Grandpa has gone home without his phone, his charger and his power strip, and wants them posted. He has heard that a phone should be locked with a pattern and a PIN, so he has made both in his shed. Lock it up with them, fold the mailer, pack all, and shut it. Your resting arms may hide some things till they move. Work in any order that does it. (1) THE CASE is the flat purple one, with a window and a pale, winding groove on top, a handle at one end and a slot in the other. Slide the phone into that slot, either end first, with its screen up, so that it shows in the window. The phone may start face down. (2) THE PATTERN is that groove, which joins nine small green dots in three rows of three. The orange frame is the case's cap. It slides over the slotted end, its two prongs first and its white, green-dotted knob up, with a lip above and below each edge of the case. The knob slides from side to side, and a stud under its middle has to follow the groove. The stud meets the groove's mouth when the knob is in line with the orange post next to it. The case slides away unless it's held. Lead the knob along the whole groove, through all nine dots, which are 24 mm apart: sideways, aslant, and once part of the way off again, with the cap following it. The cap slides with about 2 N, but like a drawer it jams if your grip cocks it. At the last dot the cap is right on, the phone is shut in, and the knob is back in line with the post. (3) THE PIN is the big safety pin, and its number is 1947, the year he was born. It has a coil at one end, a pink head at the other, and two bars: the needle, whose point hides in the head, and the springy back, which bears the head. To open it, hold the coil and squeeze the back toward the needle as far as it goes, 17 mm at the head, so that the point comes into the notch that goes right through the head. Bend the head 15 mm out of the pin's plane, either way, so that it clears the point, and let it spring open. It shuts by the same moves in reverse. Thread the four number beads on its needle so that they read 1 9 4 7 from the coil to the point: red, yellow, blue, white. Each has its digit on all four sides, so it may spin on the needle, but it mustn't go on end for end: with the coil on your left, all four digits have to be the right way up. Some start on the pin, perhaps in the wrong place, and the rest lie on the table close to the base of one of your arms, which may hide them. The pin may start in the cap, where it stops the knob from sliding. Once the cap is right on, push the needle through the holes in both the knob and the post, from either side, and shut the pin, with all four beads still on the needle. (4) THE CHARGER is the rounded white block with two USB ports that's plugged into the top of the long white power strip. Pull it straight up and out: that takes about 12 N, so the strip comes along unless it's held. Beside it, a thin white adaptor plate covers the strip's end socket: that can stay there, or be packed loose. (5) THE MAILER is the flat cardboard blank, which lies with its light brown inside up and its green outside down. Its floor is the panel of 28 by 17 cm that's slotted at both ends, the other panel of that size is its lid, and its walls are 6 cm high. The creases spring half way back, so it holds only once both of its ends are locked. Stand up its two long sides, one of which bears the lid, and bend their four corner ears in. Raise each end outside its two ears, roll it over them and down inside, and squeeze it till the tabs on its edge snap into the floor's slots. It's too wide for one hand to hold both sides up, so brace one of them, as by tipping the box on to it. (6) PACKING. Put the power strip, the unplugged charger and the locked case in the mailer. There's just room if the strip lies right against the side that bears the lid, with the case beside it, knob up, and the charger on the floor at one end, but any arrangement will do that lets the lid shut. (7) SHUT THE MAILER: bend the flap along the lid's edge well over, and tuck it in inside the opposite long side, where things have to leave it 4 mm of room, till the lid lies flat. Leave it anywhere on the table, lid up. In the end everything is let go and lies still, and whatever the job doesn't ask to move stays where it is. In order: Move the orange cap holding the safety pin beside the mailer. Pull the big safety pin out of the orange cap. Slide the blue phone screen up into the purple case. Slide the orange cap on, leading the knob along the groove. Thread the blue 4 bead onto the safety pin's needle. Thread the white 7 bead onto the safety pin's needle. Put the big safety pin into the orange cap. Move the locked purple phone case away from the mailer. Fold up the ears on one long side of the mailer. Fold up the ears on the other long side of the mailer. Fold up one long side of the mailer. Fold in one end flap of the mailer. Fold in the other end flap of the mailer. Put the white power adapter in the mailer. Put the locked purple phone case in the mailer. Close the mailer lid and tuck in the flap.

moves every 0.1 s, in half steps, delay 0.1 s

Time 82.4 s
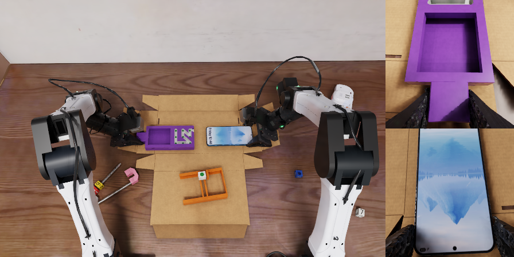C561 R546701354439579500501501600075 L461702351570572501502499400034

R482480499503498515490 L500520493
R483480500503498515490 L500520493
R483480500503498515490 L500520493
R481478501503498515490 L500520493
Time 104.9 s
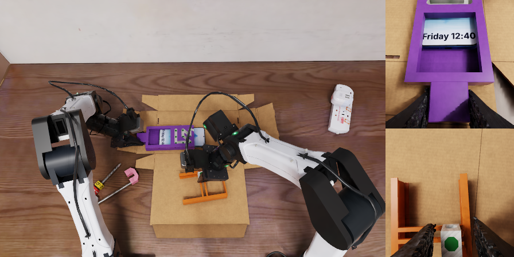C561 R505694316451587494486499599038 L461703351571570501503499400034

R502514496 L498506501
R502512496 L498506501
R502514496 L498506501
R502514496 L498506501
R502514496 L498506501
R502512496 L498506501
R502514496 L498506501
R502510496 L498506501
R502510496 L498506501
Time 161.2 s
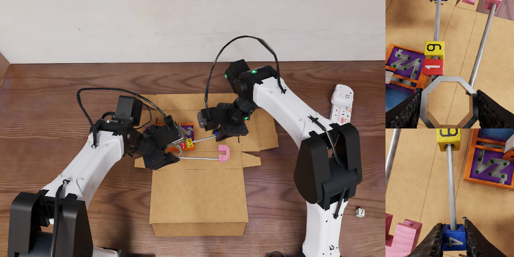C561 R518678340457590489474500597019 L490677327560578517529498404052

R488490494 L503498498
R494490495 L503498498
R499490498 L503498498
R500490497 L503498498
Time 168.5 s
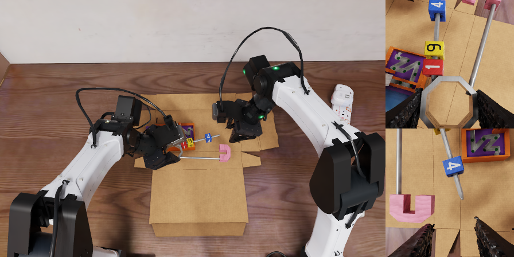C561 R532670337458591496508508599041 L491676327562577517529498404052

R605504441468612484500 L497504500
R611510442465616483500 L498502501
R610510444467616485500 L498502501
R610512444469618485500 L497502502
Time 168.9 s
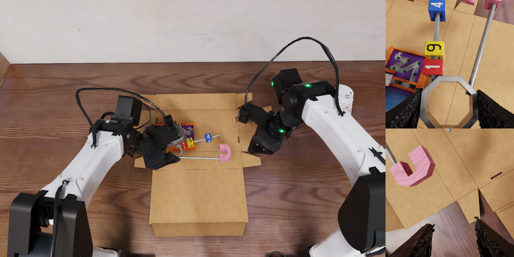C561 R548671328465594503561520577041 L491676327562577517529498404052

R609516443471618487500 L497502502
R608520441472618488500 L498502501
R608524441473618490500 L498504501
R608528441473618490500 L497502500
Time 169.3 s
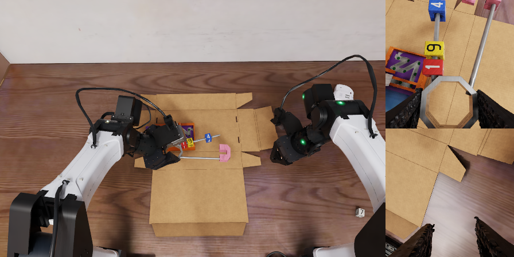C561 R566674320473596508594524525041 L491676327562577517529498404052

R607528439476618490500 L496502501
R606528438476616490500 L497504502
R604530436476616490500 L498504501
R603532437476616490500
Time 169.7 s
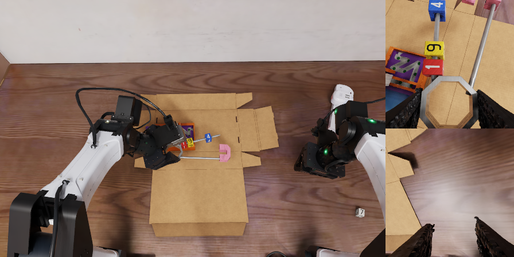C561 R583678312481598510591521464041 L491676327562577517529498404052

R603536435477616492500 L497504500
R603538435479616491500 L498504501
R601542431479614491500 L498502501
R598544431480614493500 L497502502
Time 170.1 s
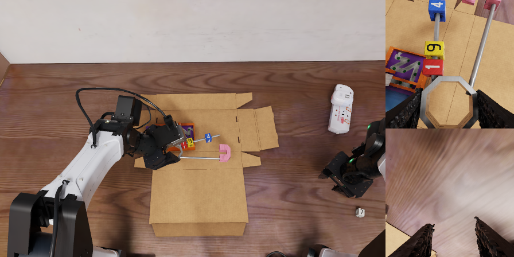C561 R601683304490599509553513416041 L491676327562577517529498404052

R597548429478614494500 L496504501
R595554426476616495500 L497504500
R592556426475616496500 L497504500
R589554422476616498500
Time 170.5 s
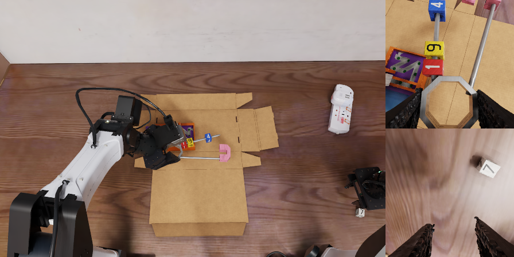C561 R618690296497600506496506400041 L491676327562577517529498404052

R555538440480580497500
R526520461486546498500
R506506478492520496500
R503506483493510498500
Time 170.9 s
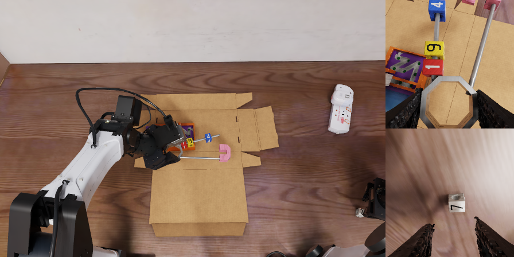C561 R625694290497600501464500407041 L491676327562577517529498404052

R501506484493506498500
R500506483493504498500
R501504484493502498500
R500506483493502498500
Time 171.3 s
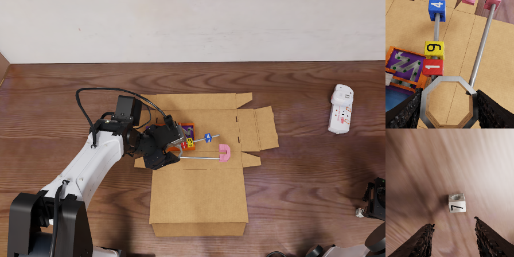C561 R625694290497600501462500407041 L491676327561577517529498404052

R500506483493502498500
R500506483493502498500
R500506483493502498500
R500506483493502498500
R498506484493502498500
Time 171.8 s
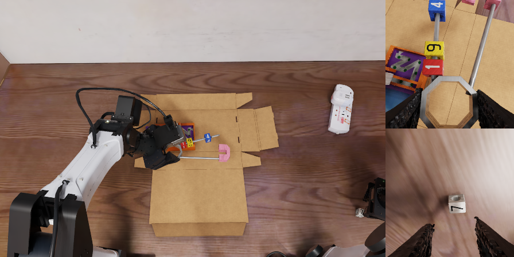C561 R625694290498600500462500408041 L491676327561578517529498404052

R498504487
R499502491
R498500494
R498500497
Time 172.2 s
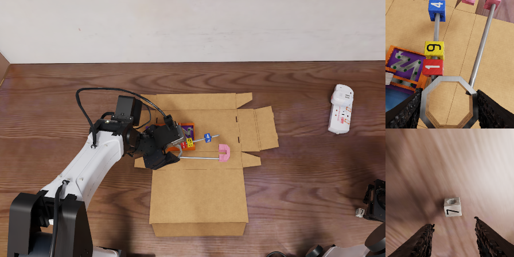C561 R625694289499600499461498408041 L491676327561578517529498404052

R498500497
R498500497
R498500497
R498500497
R498500497
R498500497
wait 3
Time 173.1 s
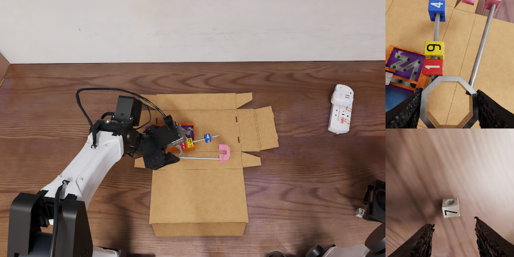C561 R625695288499600498461498408041 L491676327561578517529498404052

hold
R501514502500494500500
R502526503500490500500
R501532502500488500500
R497536500498490504500
R496534498496492505500
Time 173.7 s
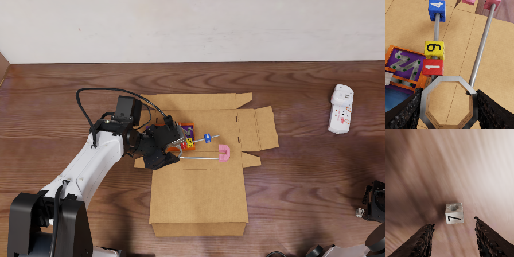C561 R626698289501600500463500407041 L491676327561578517529498404052

R496530498496492505500
R496522498498494504500
R497522500498494504500
R497524500498494504500
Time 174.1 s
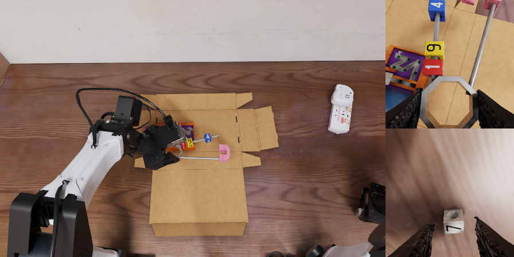C561 R626701289500600499464499407041 L491676327561578517529498404052

R497528500498494504500
R496524498498494504500
R494518499498494504500
R494514499498496504500
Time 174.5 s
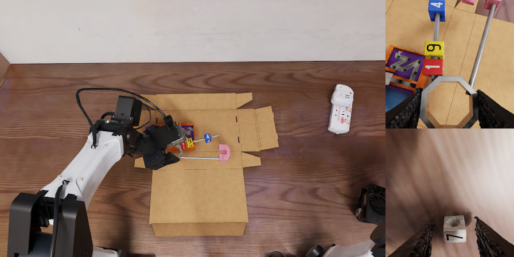C561 R626703289500600499464499407041 L491676327561578517529498404052

R497512500498496504500
R497510500498496504500
R497510500498496504500
R497510500
R497510500498496504500
R497510500498496504500
R497510500498496504500
R497510500498496504500
R497510500498496504500
R498506501
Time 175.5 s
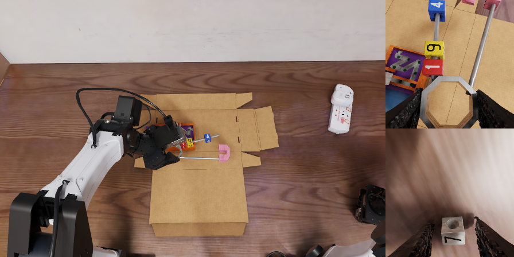C561 R625704288499600498465498406041 L491676327561578517529498404052

R500504503
hold
hold
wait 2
R502500503500498500460
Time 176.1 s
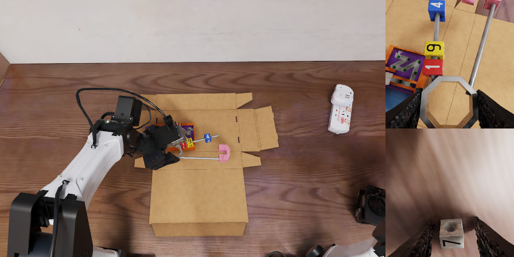C561 R625704288499600498465497406041 L491676327561578517529498404052

R501500504500498500460
R500500500500500500481
R500500500500500500481
R500500500500500500481
hold
R500472500
R500444500
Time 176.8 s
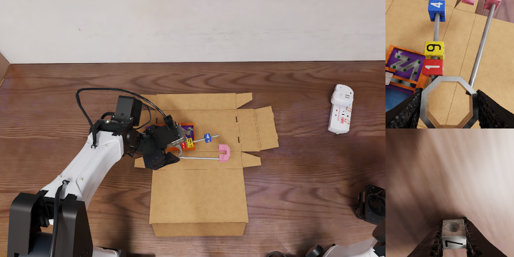C561 R625704288498600498466497406020 L491676327561578517529498404052

R492416513502498499490
R498396534507496490490
R477412549511492487490
R457436556510490490490
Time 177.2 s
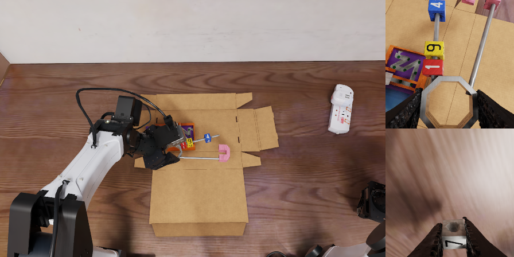C561 R621693290496600496470495405019 L491676327561578517529498404052

R443454554508492494490
R440458554506494495490
R438456555508496494490
R438456558508496494490
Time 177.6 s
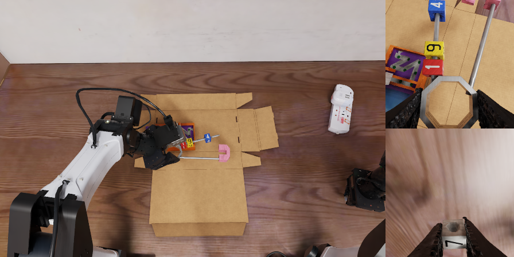C561 R609689297497600495481495402019 L491676327561578517529498404052

R436456559509496496490
R435456557509498496490
R434456555509498499490
R431456555509498499490
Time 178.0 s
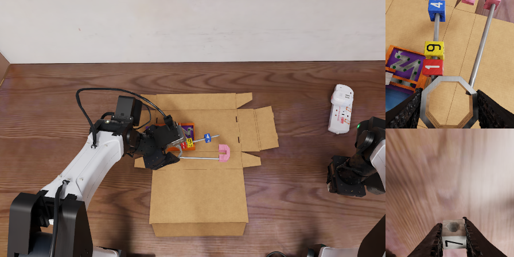C561 R598685305499600496489496401019 L491676327561578517529498404052

R431460555509498499490
R428464555507496500490
R427470553504496502490
R424474553504496502490
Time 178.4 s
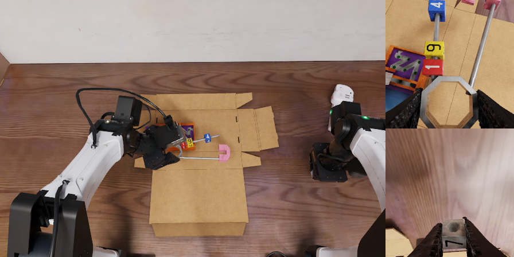C561 R586681313500600498497498400019 L491676327561578517529498404052

R424476553504496502490
R423478551504496502490
R423482551502496503490
R422484549502496503490
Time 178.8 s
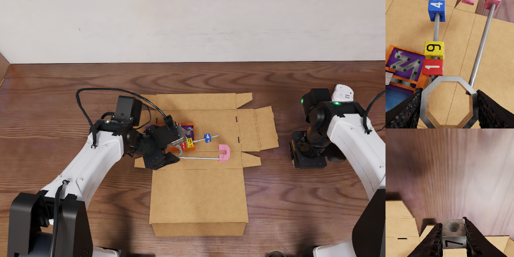C561 R574680321500600498505498400019 L491676327561578517529498404052

R419486549502494503490
R419484549502494503490
R419484549502494503490
R419486549502494503490
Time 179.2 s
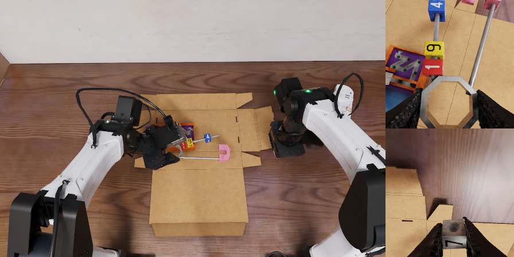C561 R561679329500600498513498401019 L491676327561578517529498404052

R418488547502492503490
R418488547501492504490
R418488547501492504490
R420488546502492506490
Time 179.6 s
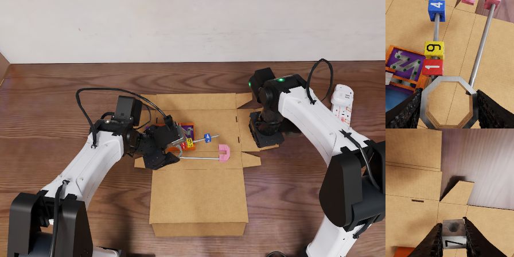C561 R549680337500600498521498402019 L491676327561578517529498404052

R425488540504492505490
R441486531502494503490
R449486518
R454488511
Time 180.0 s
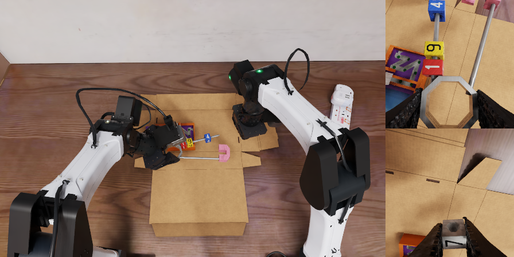C561 R540679342499600498527499404019 L491676327561578517529498404052

R456488505501502504490
R461490504
R472490503
R473490500
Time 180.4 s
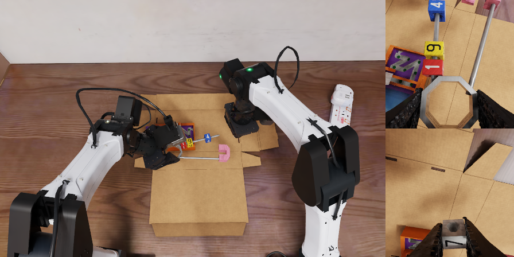C561 R535679343499600499528499404019 L491676327561578517529498404052

R473488497
R470488497
R469490495
R471490494
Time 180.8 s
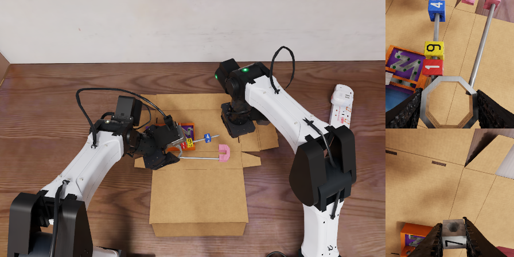C561 R532679343498600499528499404019 L491676327561578517529498404052

R478490496
R482490499
R486490501
R487490499
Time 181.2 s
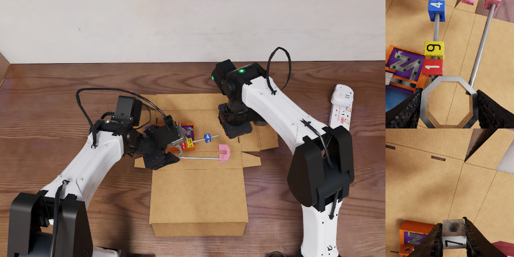C561 R531679342498600499527499404019 L491676327561578517529498404052

R487490499
R487490499
R487490499
R487490499
R488492501
R490494500
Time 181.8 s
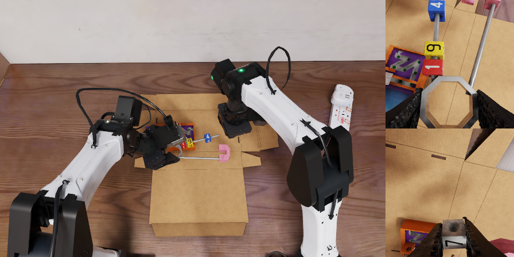C561 R531679342498600499527499404019 L491676327561578517529498404052

R492494499
R492496499
R492494499
R492496499
R492496499
R492496499
R492496499
R492496499
R493494500
R496496501
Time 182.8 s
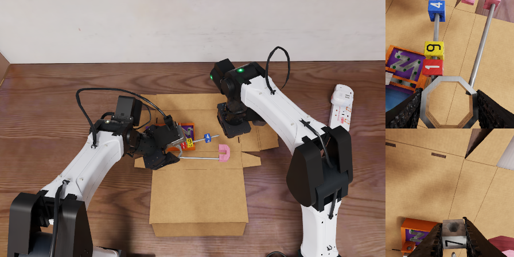C561 R530678342498600499526499404019 L491676327561578517529498404052

hold
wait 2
R494500499
R489502498
R485502496
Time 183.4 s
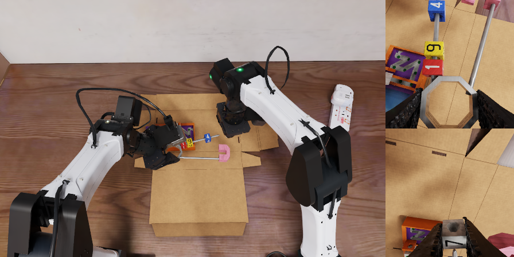C561 R529678342497600499526500403019 L491676327561578517529498404052

R484502495
R485500496
R486500498
R486498498
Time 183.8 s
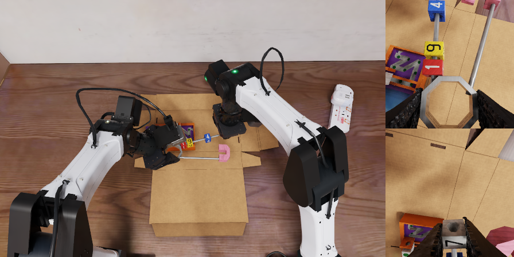C561 R526678342497600499526500404019 L491676327561578517529498404052

R486498498
R485498496
R485500496
R486500495
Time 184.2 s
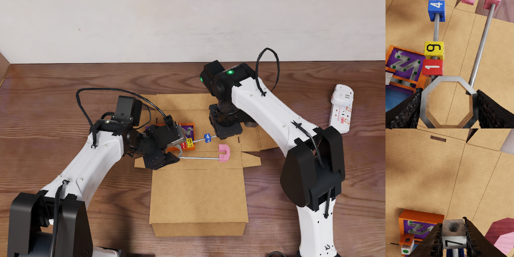C561 R523678341497600499526500404019 L491676327561578517529498404052

R486500498
R485500496
R485500496
R484500495
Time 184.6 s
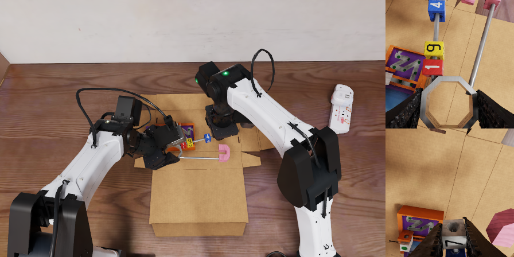C561 R521678340497600499526500404019 L491676327561578517529498404052

R490498497
R494500499
hold
hold
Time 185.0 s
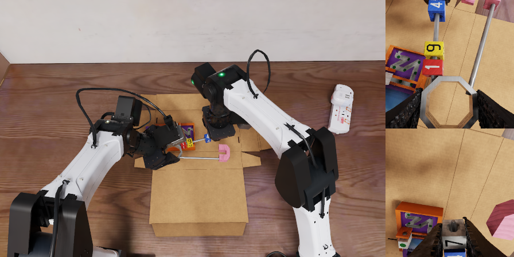C561 R519678340497600499526500403019 L491676327561578517529498404052

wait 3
R490498497
R481498494
R475500493
R478500494
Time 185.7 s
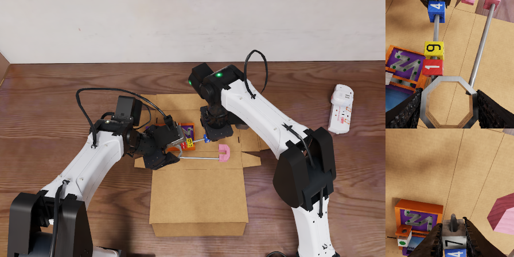C561 R516678339497600499527500404019 L491676327561578517529498404052

R485500496
R486500498
R486500498
R485500496
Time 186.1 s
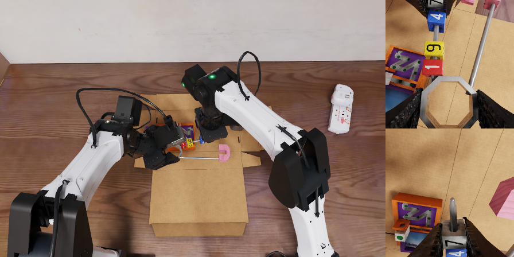C561 R513678338497600499526499404019 L491676327561578517529498404052

R488500497
R494500499
hold
hold
